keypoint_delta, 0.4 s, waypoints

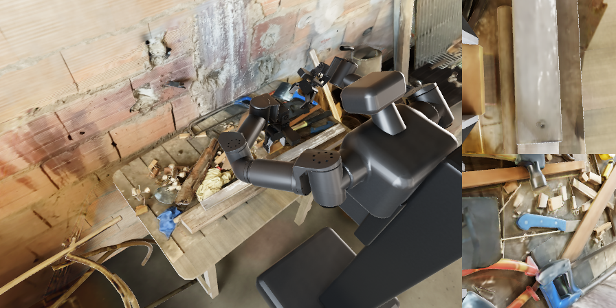R 311 1109 1150, -61 76 -21, -36 -3 93, 107. L 194 1112 876, 4 100 -8, -86 -1 -52, 74. Camera 1175, 0 80 60, 100 0 0

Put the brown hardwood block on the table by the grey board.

R500500500500500500500500500 L500424500506500506492500497
